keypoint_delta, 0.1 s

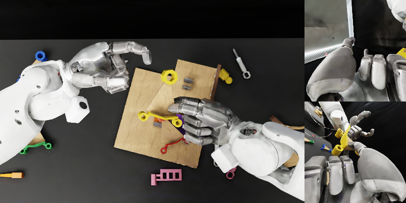R 37 708 137, -95 -27 14, 23 -94 -23, 4, tips -43 -88 190, -40 -98 190, -26 -77 96, -8 -80 90, 10 -86 79. L -33 589 173, 75 -49 -44, 64 36 68, 53, tips -53 65 196, -51 127 197, -25 79 99, -6 81 93, 14 87 84. Camera 1030, 0 98 20, 100 0 0

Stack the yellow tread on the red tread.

R504502495502506509498514511t500501500r500500500l500500500 L500500500503501503497498497t500501500i500499500m500500500
